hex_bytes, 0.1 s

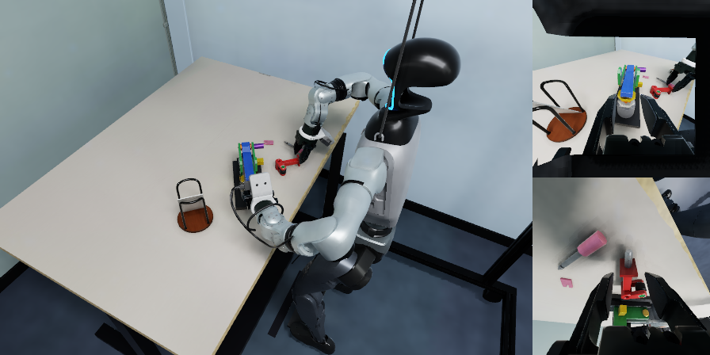R 112 805 858, -26 96 -8, 27 -1 -96, 44. L -29 698 641, -27 17 95, 96 0 27, 35. Camera 843, 0 73 69, 100 -1 0

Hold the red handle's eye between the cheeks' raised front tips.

7FD7FD8148008008007838008008008008008008D5
